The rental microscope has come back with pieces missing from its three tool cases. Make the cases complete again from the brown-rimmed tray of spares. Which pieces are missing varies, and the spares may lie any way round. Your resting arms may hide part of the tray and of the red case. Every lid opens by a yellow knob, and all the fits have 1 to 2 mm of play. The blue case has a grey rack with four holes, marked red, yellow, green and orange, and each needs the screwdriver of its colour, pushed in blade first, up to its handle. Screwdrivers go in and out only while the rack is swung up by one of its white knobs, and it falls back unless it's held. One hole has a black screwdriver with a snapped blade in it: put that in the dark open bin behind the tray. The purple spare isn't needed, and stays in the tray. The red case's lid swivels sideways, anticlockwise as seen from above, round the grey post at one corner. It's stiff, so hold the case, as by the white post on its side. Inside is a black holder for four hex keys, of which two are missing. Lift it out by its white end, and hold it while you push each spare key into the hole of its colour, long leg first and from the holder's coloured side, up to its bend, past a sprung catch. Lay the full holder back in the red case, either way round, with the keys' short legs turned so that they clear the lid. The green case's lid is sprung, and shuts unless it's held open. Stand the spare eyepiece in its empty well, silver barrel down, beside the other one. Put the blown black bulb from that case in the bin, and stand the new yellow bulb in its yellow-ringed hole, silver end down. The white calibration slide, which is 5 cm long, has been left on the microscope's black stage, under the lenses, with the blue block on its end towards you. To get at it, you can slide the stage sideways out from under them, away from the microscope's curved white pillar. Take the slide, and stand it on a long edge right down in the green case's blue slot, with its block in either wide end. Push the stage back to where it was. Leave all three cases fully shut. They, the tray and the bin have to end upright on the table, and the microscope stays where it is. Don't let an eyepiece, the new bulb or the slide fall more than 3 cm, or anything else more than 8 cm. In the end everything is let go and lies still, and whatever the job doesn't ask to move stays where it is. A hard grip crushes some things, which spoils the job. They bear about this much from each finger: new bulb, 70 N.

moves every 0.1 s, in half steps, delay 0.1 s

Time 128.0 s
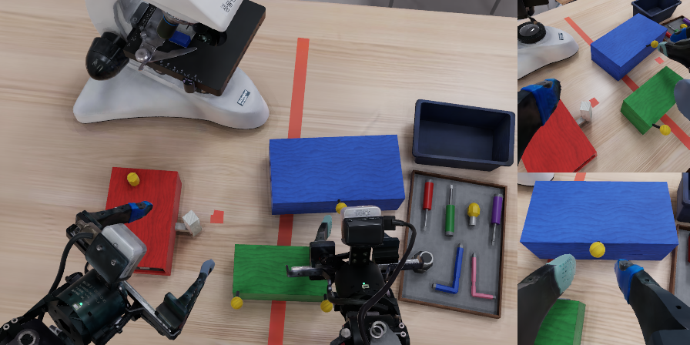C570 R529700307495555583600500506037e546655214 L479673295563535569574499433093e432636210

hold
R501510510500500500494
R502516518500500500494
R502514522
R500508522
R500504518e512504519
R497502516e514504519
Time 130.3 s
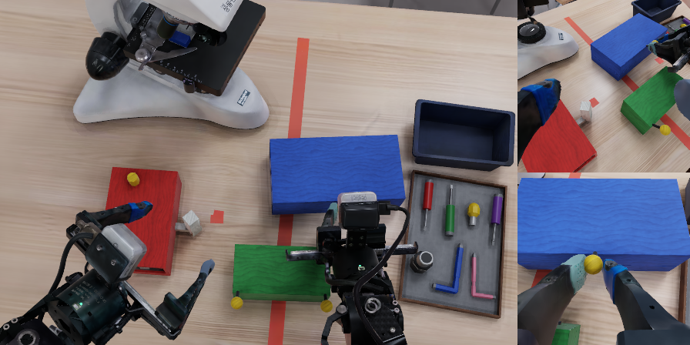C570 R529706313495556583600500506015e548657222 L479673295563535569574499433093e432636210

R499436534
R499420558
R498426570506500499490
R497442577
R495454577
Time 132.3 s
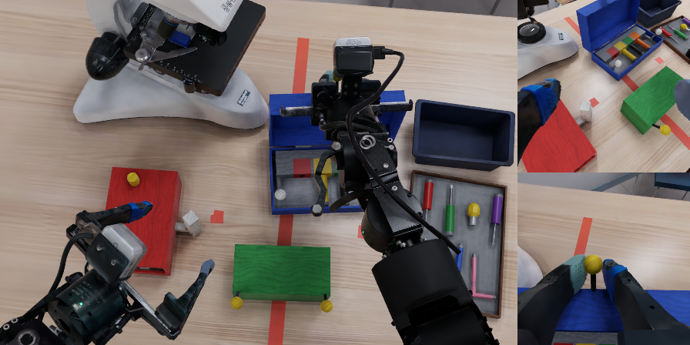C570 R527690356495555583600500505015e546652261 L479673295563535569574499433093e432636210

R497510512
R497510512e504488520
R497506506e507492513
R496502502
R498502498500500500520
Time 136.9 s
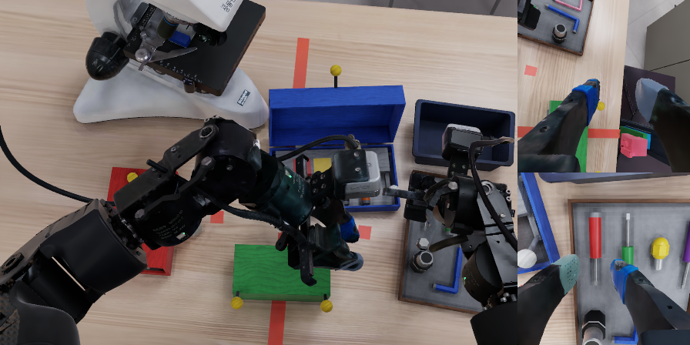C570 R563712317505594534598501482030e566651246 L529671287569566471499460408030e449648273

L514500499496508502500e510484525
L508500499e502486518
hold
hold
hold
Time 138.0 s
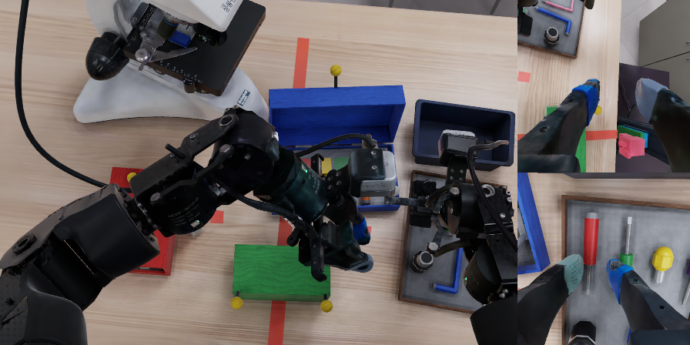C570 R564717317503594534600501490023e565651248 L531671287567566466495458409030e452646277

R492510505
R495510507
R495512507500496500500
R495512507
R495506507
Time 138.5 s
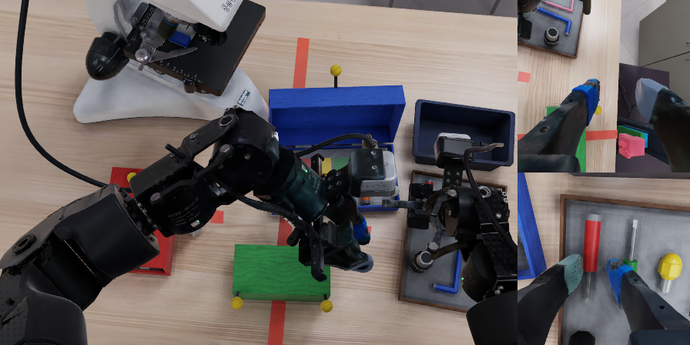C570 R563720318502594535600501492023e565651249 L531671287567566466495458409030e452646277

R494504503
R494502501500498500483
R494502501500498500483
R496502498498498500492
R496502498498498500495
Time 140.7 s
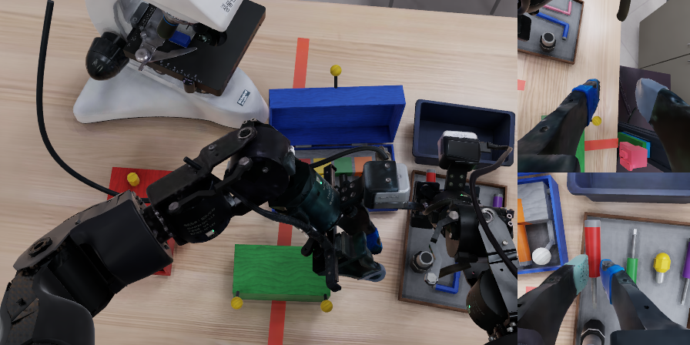C570 R561708318502585553600502492011e568652238 L535674285567566466495458409030e455647276

R495478466532502497490
R491476467534502497490
R487476465532502499490
R482476459532502499490
R480474458534502499490
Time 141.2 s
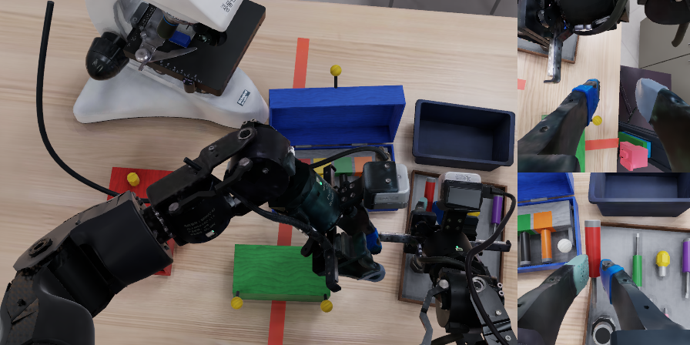C570 R558701313504564577600504492011e567651222 L535675285567566466495458409030e455647276

R475474450532502499490 Le495494507
R473474446532502499490 Le495494507
R469472441532502499490
R464474435528502499490
R472486452516502503490
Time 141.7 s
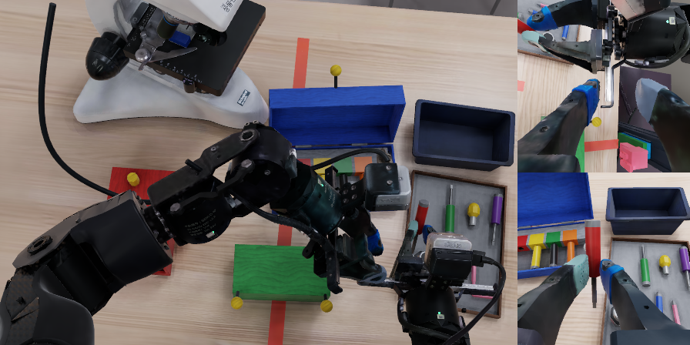C570 R551693302506536593600504492011e562647208 L535675285567566466495458409030e454647276

R474486454516502503490
R474478454522502498490
R469484449520500498490
R483496465508500499490
R488494475508502501490
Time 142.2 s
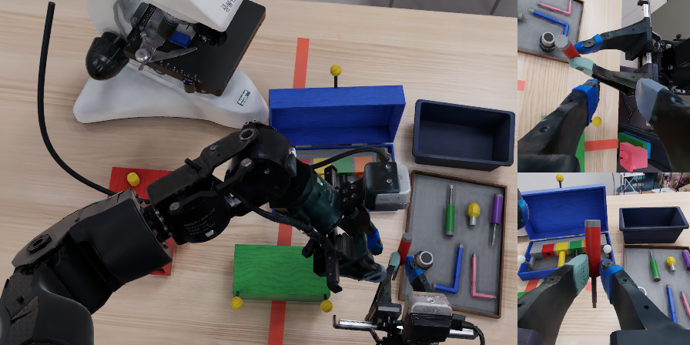C570 R544688292506520598600506492011e557644200 L535675285567566466495458409030e454647277

R488486477512502499490
R486490475510500499490
R490492479508500499490
R493492485506500499490
R493492487506500499490
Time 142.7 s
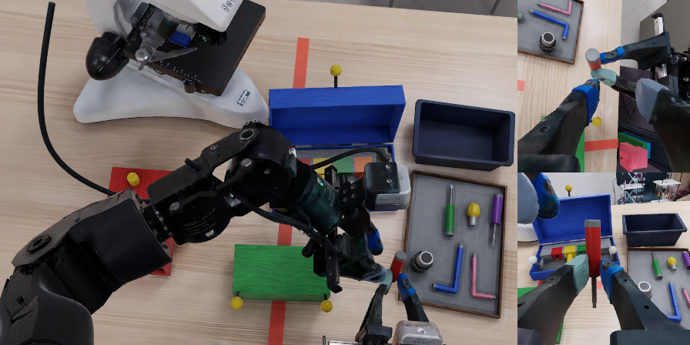C570 R541685287507512599599507492011e554643198 L535675285567566466495458409030e454647277

R493492487506500499490
R493494487506500499490
R493494489506500499490
R495494492
R500496496
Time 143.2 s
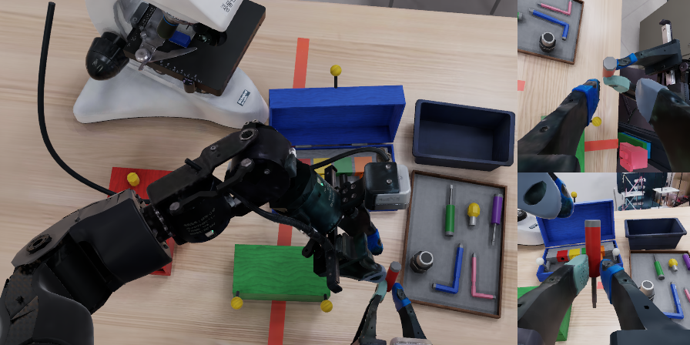C570 R539684284507507599599507492011e553642196 L535675285567566466495458409030e454647277

hold
R502496502e492500497
R502496502e492500499
R504498502
hold
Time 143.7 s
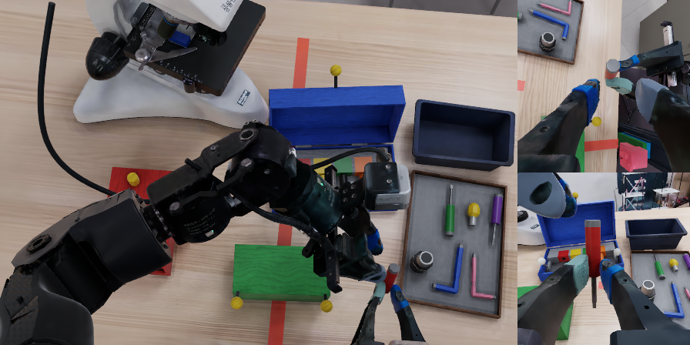C570 R539684283507507600599507492011e552642196 L535675285567566466495458409030e454647277

hold
L508508499
L514516499502498500500
L516520497
L511510493
L509510493
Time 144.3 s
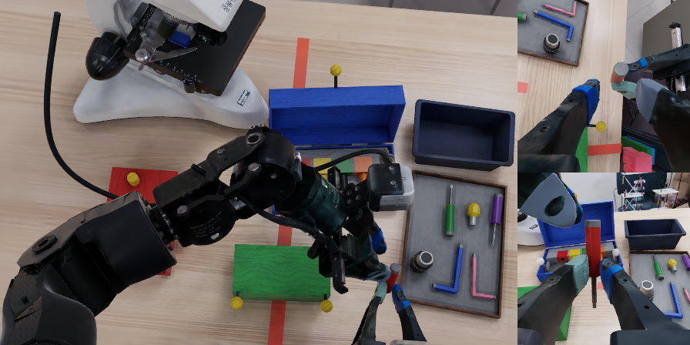C570 R539684283507507599599507492011e552642196 L537677285567567468497459409030e455647276

L509510493
L511510491
L511510491
L511512491
L509510491
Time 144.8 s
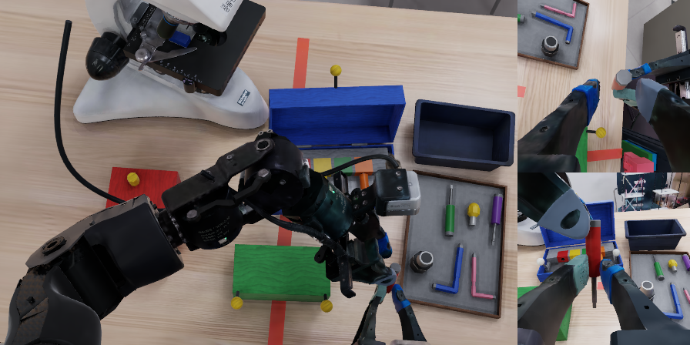C570 R539684283507507600599507492011e552642196 L539679285567567468497459409030e457648276

L505506493
L503502494
L502502496502502500477
L502502496502502500477
L502500498500500500488
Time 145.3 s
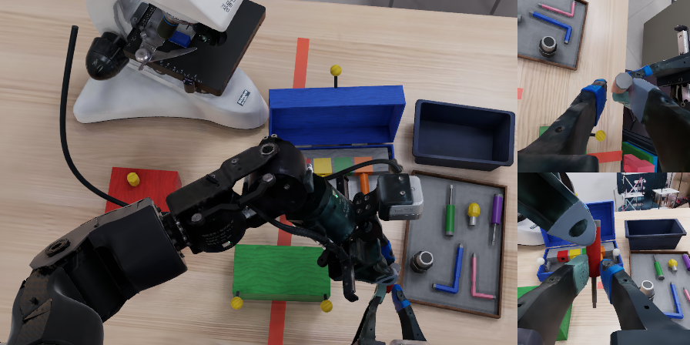C570 R539684284507507599599507492011e552642196 L540680284567567467496459409015e458648276

L500500502500498500495
L500500500500500500495
L500500500500500500495
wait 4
R500498500502500500516
R500498498502500500516
R498500500500500500513
R500504500
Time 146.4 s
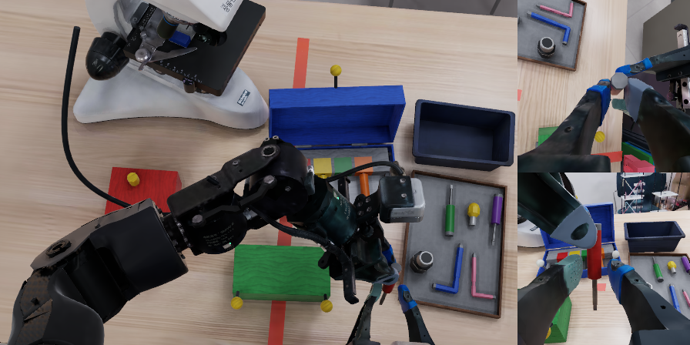C570 R539683283507505600600506492025e552642196 L540680284567567467496459409011e458648275

R500504500
hold
hold
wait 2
R499500486
R497498470
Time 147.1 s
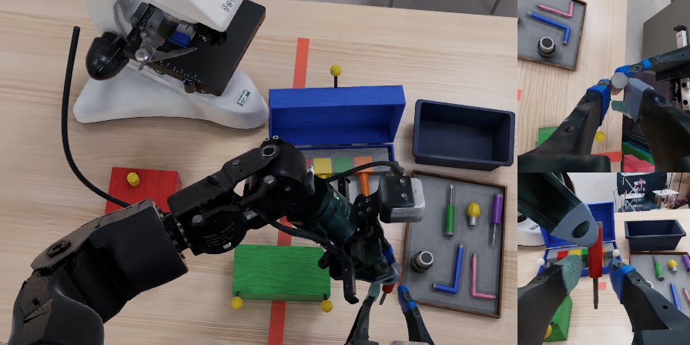C570 R539684283507506600599506492026e552641196 L540680284567567467496459409011e458648276

R502500460498498500500 L495504507514506501490
R508504457 L489510513528512501490
R537510463492490497500 L491508511532516501490
R561518468487482493500 L489506511532514503490
R560514476491484491500 L493502509524510502490e487484515
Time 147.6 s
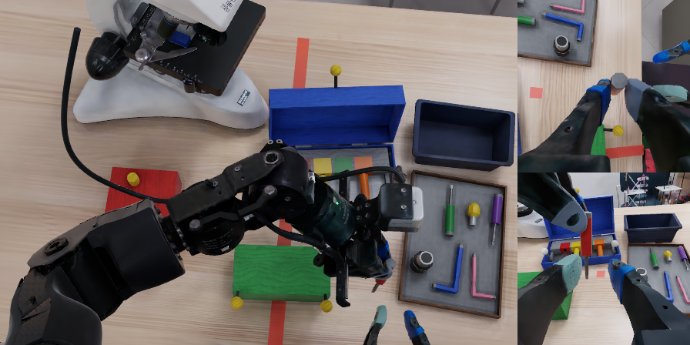C570 R542684275503509600600507496026e555637193 L538682286564573475490476404012e457648276

R546518498489480491500 L493504509524512500490e485484515
R541526514485474491500 L487510515532516503490
R540528539483470488505 L485510513534518503490
R529526556485470487505 L489508513534518501490
R518522569487470489500 L485510515534516501490
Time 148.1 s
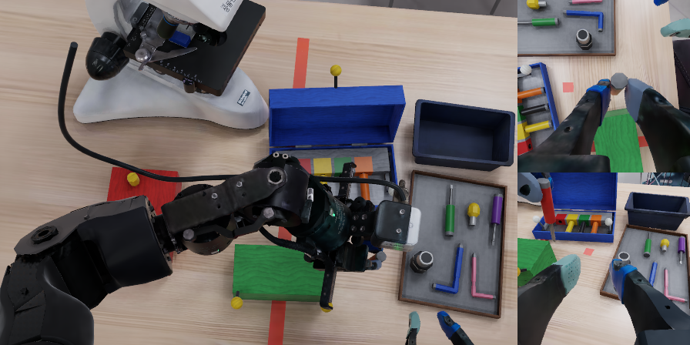C570 R551691277484523596599502516029e568634197 L536684290561579488479501402012e454645278

R515522573487470489500 L483512516534516503490
R509518579489470489500 L482516518534516503490
R507518582489470489500 L482516520532516503490
R507506560495482492500 L485512511518510502490
R508506562497482490500 L483514514518510502490
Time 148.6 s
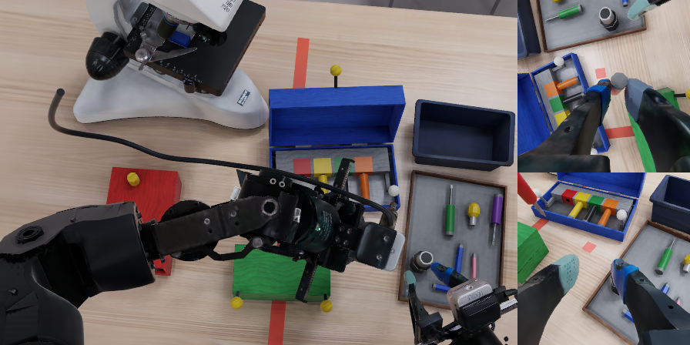C570 R552698292463537585591499540031e576639210 L532687296559581504468529410012e450644278

R500518566489476491500 L480516524528514501490
R507508560493484493500 L480516518520510502490
R508502570497484492505 L480518522520510502490
R502518568489476493505 L475522532528514501490
R506508562495484492500 L474520528520508504490
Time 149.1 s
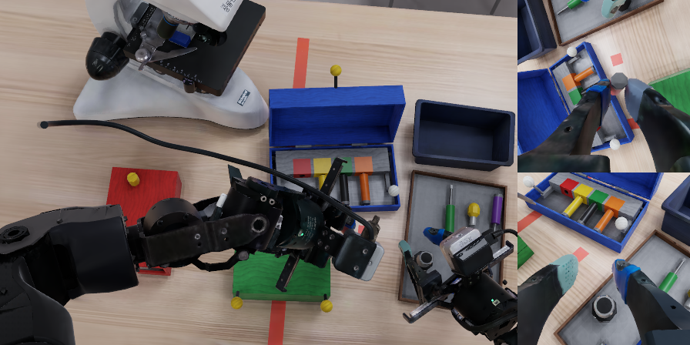C570 R551704303451548572583500556034e578643223 L528691301560579515459546421012e446643277

R504498566499486494500 L474520526516506505490
R499508554493482495500 L479518530520508502490
R501508558493486495500 L474522528520508502490e489508485
R503498550500492496500 L480516522514504503490e492514481
R501494528e507490535 L483514514508504501490
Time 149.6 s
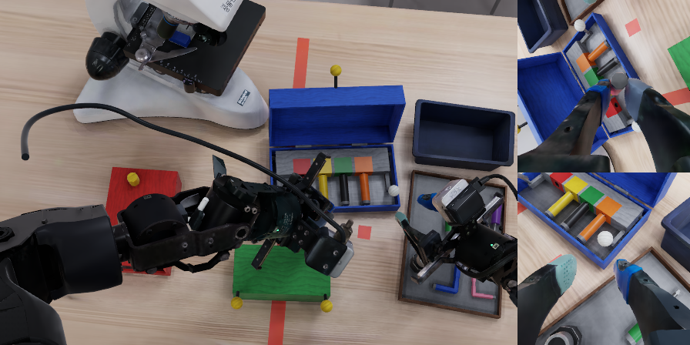C570 R552707315444555561574500567035e576646237 L523695308560576525453559434012e443642276

R499496512e514486519 L487512513510506499490
R507494505 L484512518510504501490
R511492507 L487512511508502501490e497510486
R509494505 L489508513508502501490e499512484
R506496503 L491510509504502502490
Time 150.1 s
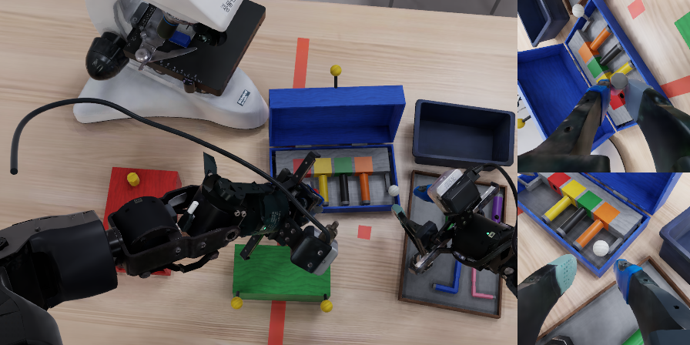C570 R551707316443556560573500569035e577645241 L520698312560574529450564441012e442643274

R504496504e511488509 L491508509506504501490
Re513486511 L491506511508504499490
L492506505
R504498504 L494504503e499506492
Le501508492
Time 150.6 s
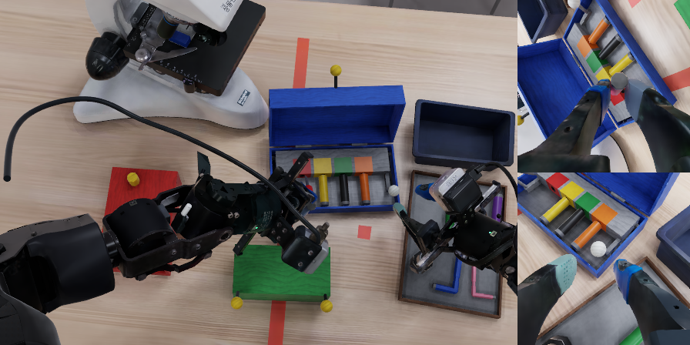C570 R551707317443555561573500569035e579643243 L518699314561573531449566445012e441644273

hold
hold
hold
hold
hold
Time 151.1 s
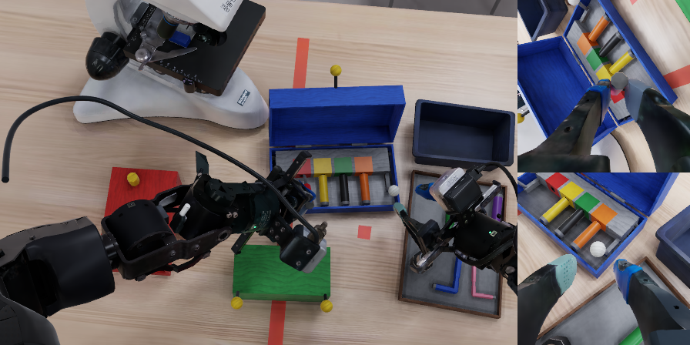C570 R551707317443555561573500569035e579643243 L518699314561573532449566445012e441645272

R495508507500500500495
R489516515500500500495
R482518518
R477512516
R483508510
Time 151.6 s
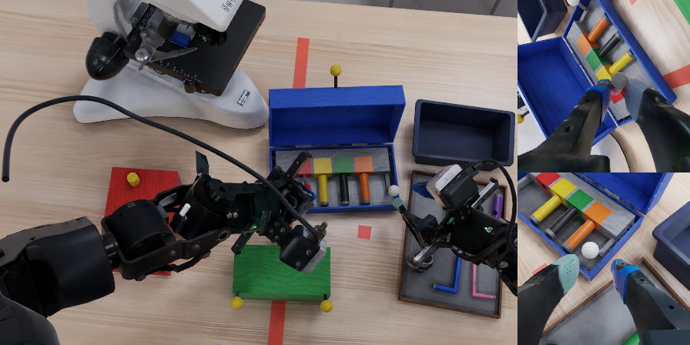C570 R551709319444556562574499568031e577644246 L518699314561573531449566445012e441645272

R485508507
R485510507e494498521
R483510510e492498523
R485508511
R489502511
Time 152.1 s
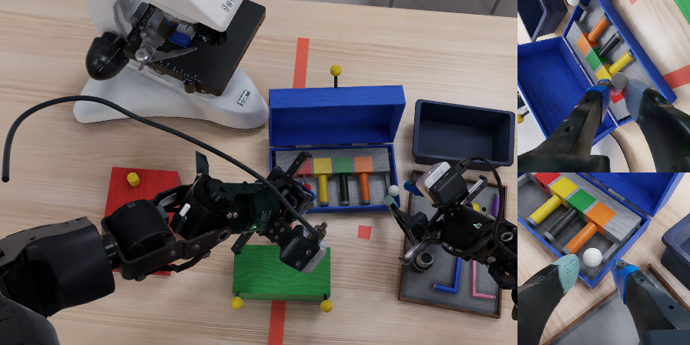C570 R549712321444556561573500568031e575645249 L518699314561573531449566445012e441645272

R490500503
R492500501500498502477
R494500499500498500477
R496502500500500500488
R498502502500500500493
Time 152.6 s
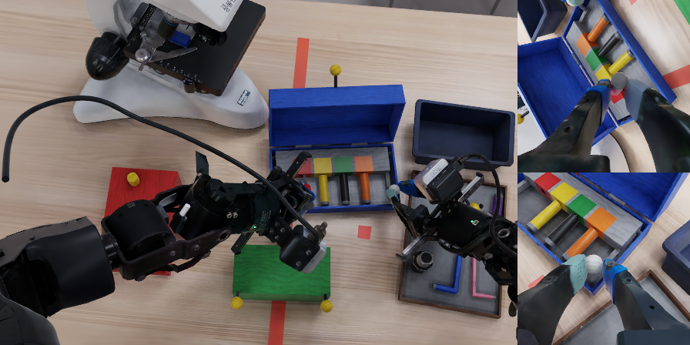C570 R548712322443555561573500568015e574645250 L518699314561573531449566445012e441645272

R498502500500500500493
R496500502500500500493
R498500502
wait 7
R499488506
R499476512
R502470520 L501506508498502498490
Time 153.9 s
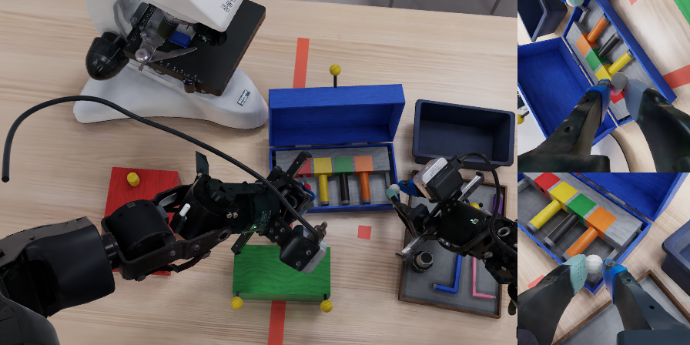C570 R548711322443556560573500568015e574645250 L518699314561573531449566445012e441645272

R502468522 L501514516495504494490
R502476518 L499510516
R500478518 L499504512
R500480518 L503502506500502498490e508508495
R500480520 L503502508e509510493
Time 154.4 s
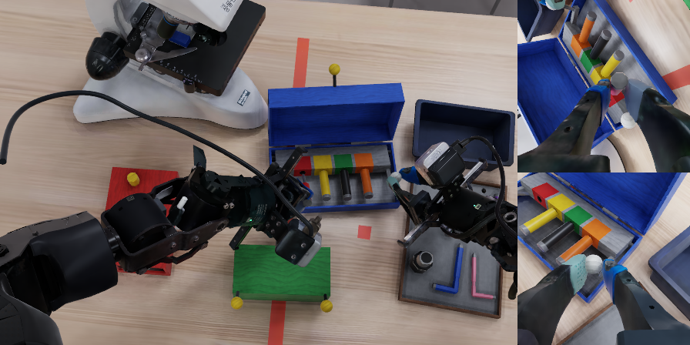C570 R548707325443557560572500569015e576643251 L517702316563572528449566445012e442645273

R499484516e507488513 L501502506
R499488514e507486513
R501490512500500502490
R499490514
R501492512
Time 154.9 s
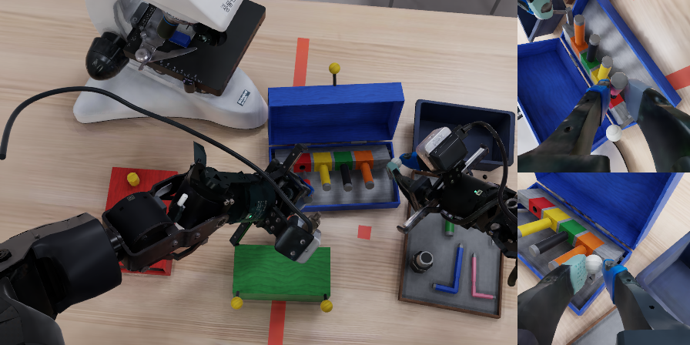C570 R547704329443555561573500568015e576641254 L518702317564572528449566445012e443646272

R501496506
hold
hold
hold
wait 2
L501504506504498504490
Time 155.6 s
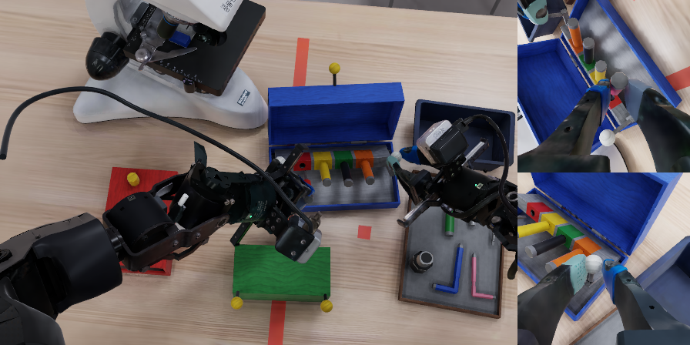C570 R547703331443555561573500568015e576641255 L518702317564572528450566445012e443646272

L501508510511494507490
L501508508509496505490
L500506502
L498502504
hold
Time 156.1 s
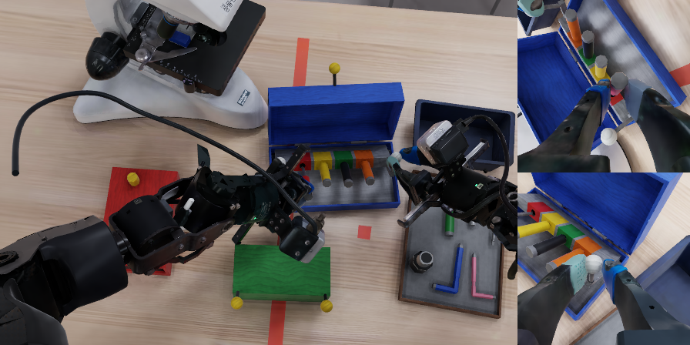C570 R547703331443555561573500568015e576641255 L517703318560573533449567446012e444647272

hold
hold
L502502504
L501506506502500500490
L499504510
L497504510
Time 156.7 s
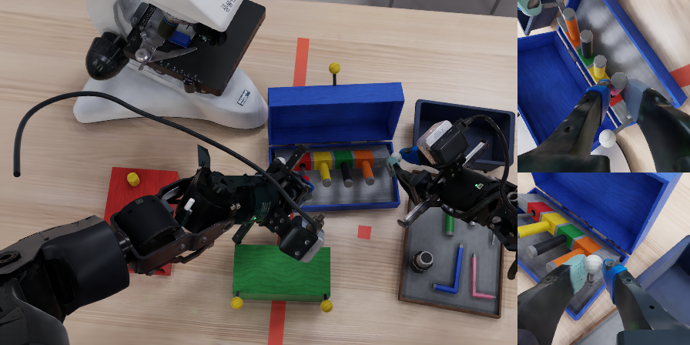C570 R547703331443555561573501568015e576641255 L518704319561572533449567446012e445647272

L497506512
L499508512
L501506510
L499508510e512508495
L499508512e512508497
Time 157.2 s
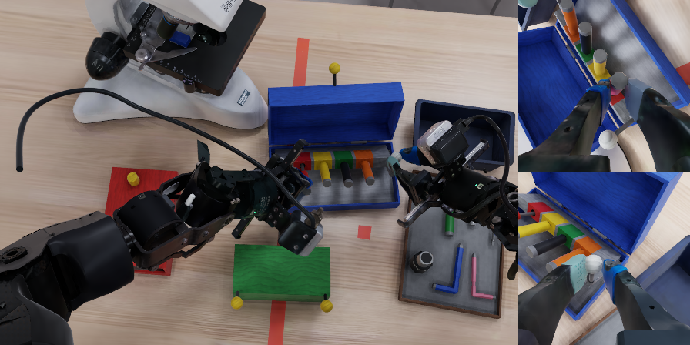C570 R547703331443555561573501568015e576641255 L517706321561572533448568447012e446647273

L499506510
L499506510
L499508512
L501506510
L501506510
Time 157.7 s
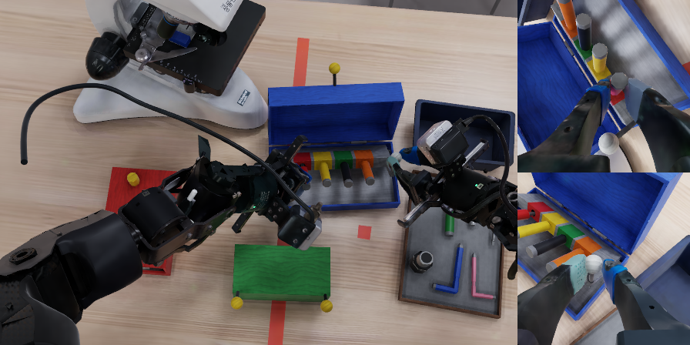C570 R547703331443555561573501568015e576641255 L517708324561572533449568447012e449648273

L501508510
L501506508
L500502504
hold
hold
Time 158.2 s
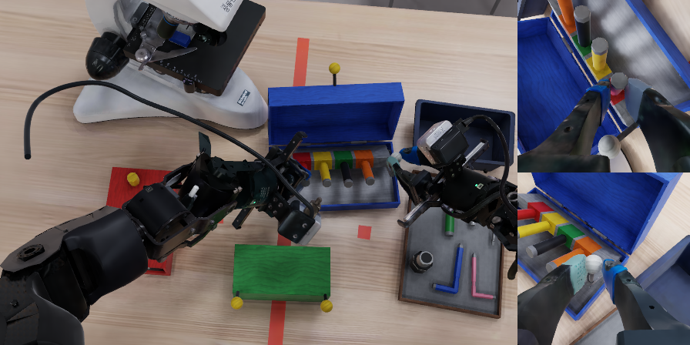C570 R547703331443555561573501568015e576641255 L517709325561572534449567447012e450648274

hold
L500500500502500502514
L500500500502500502510
L500500500500500500507
hold
hold
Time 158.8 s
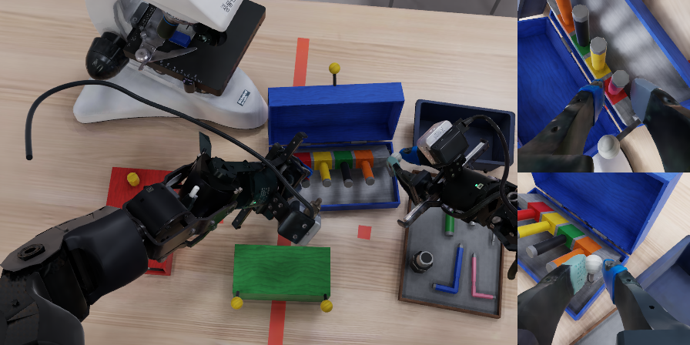C570 R547703331443555561573501568015e576641255 L517709325560572534448567447021e450648274

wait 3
L485482493498498498500
L471464487496496498500
L467464493489486493500
L478474496483478489500
L488480497479472488500
L492480497479472486500
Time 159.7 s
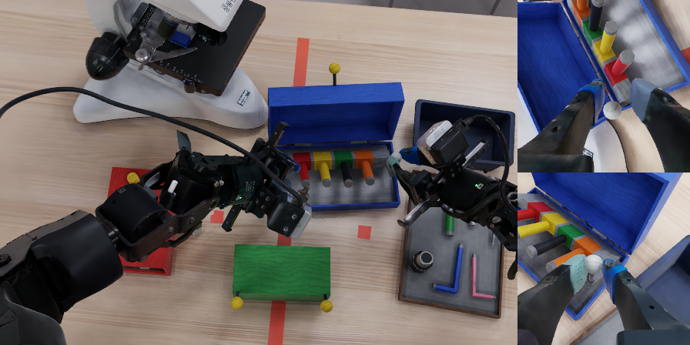C570 R547703331443555561573501568015e576641255 L513702324561572534459565436021e444647271

L488482499479472486504
L486482501477472488500e488498495
L488484501477472486505e488494499
L486484503479472488500
L488486503479472488500
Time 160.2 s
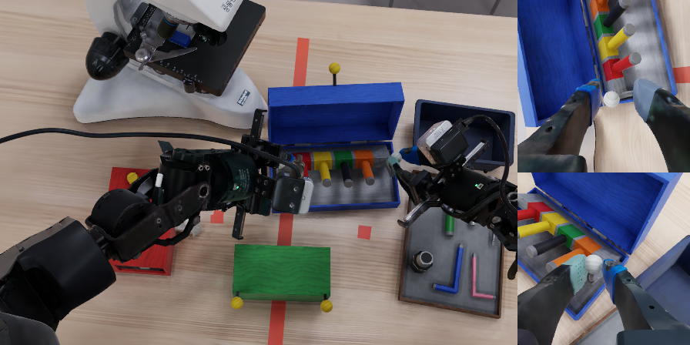C570 R547703331443555561573501568015e576641255 L511697324561571535486554417026e442648269

L488490501479472488500
L488494501477472486500e492498497
L490496501477470486500e490494501
L486500503479472490505
L488500503479472488505
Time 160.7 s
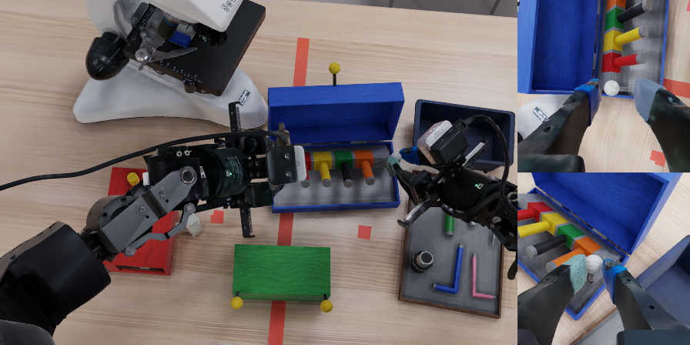C570 R547703331443555561573501568015e576641255 L509695324560571536514535408028e441648267

L486502503479470486505
L486506501477470486500
L492506501477470486500
L492506503477470486500
L490510501477470486500e501504492
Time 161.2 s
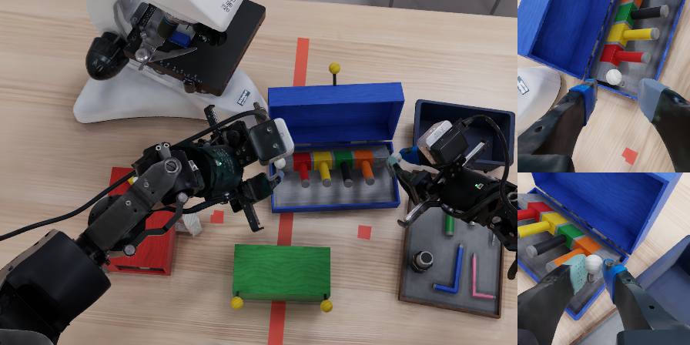C570 R547703331443555561573501568015e576641255 L506695325559571538541514410033e441650264

L488510501477470488500
L490508499487484493500
L494506499496494498500
L498504498
hold
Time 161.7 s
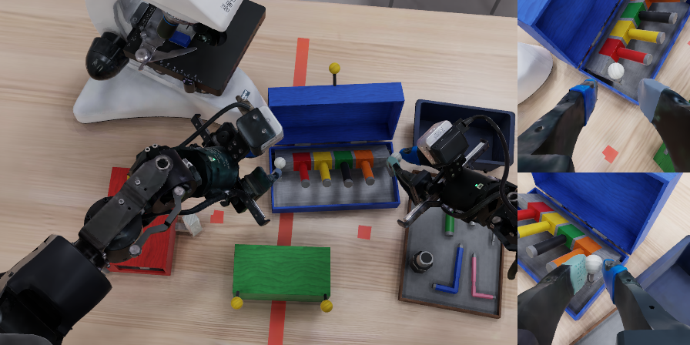C570 R547703331443555561573501568015e576641255 L504697325558572539554501416033e442651263

hold
L506512503
L512520505
L513522507
L511516507502502502500
L509512505
L508512503
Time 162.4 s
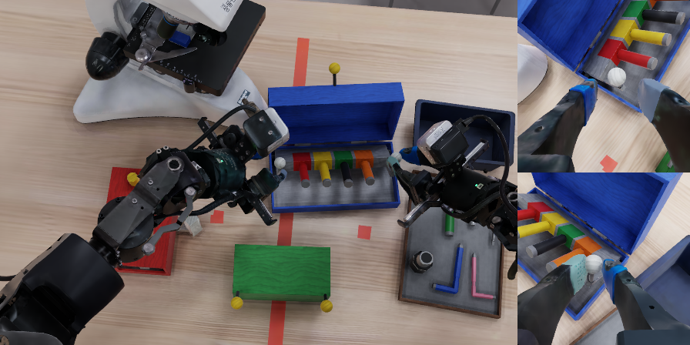C570 R547703331443555561573501568015e576641255 L507701326558572539555500417033e445652264

L509510505
L509510507
L511510507
L506506503
hold
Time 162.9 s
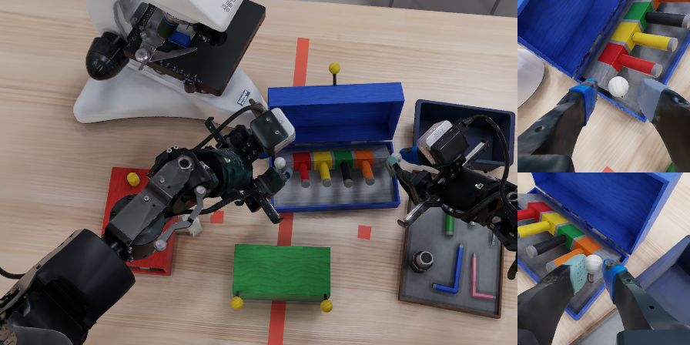C570 R547703331443555561573501568015e576641255 L509703328558572539556501417033e448652265

L500500500500502500474
L502500500500502500474
L500500500500502500486
L502500500500502500493
L502500500500502500493
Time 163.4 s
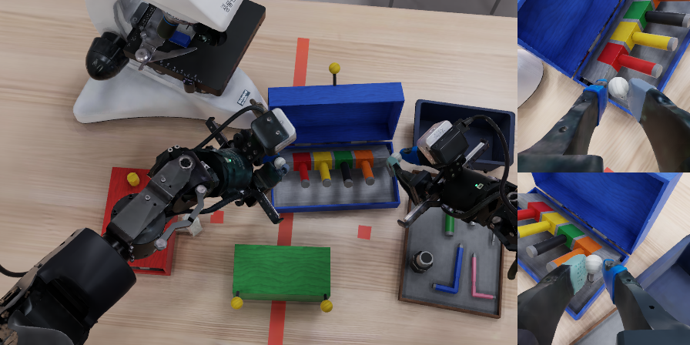C570 R547703331443555561573501568015e576641255 L509704328558572539555501417015e448652266

L502500500500502500493
hold
hold
hold
hold
R500500500500502500514
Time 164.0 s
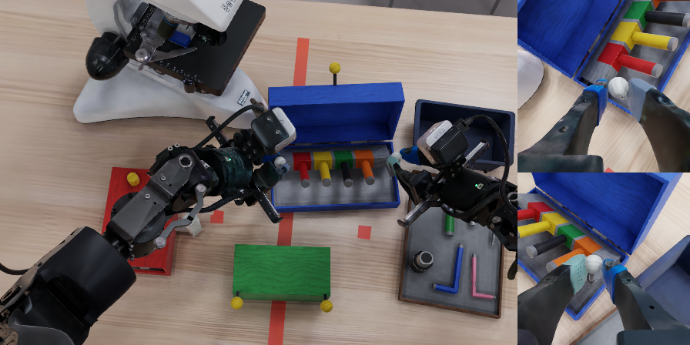C570 R547703331443555561573501568015e576641255 L509704328558572538555501416015e448652266

R500500500500502500514
R500500500500500500511
hold
hold
hold
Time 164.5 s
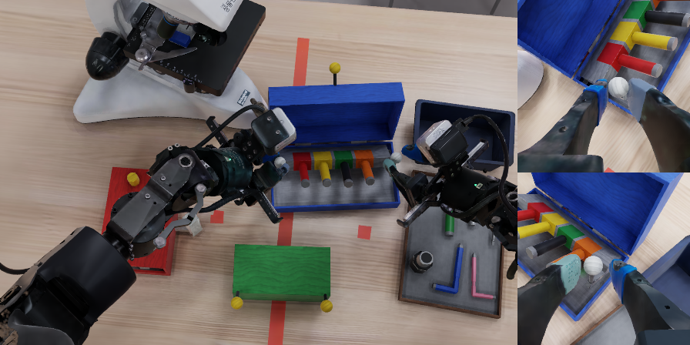C570 R547703331443555561573500568028e577641254 L509704328558572538554501416015e448652266

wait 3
R512476483500502500500
R525452468502506500500
R513454467504520500500
R491474469504532500500
R459498468503532506495
R453514466503534506495
